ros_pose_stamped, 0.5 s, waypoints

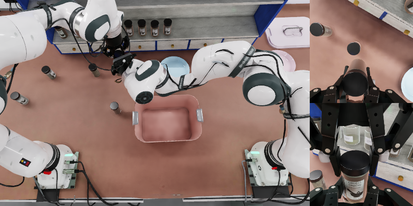R 472 205 182, 79 40 -46, 46 -89 1, 43. L 471 203 228, -1 0 -100, 50 -87 0, 44. Camera -88 27 1045, 35 0 -94, -1 -100 -1
right_pose: {position: {x: 0.4725, y: 0.2049, z: 0.1820}, orientation: {x: -0.829, y: -0.203, z: -0.508, w: 0.119}}
right_gripper: {position: 0.0434}
left_pose: {position: {x: 0.4707, y: 0.2033, z: 0.2283}, orientation: {x: -0.966, y: -0.259, z: 0.004, w: 0.001}}
left_gripper: {position: 0.0444}

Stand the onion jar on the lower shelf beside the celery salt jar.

right_pose: {position: {x: 0.4722, y: 0.2036, z: 0.1832}, orientation: {x: -0.826, y: -0.201, z: -0.512, w: 0.121}}
right_gripper: {position: 0.0036}
left_pose: {position: {x: 0.4707, y: 0.2029, z: 0.2295}, orientation: {x: -0.966, y: -0.258, z: 0.003, w: 0.000}}
left_gripper: {position: 0.0633}
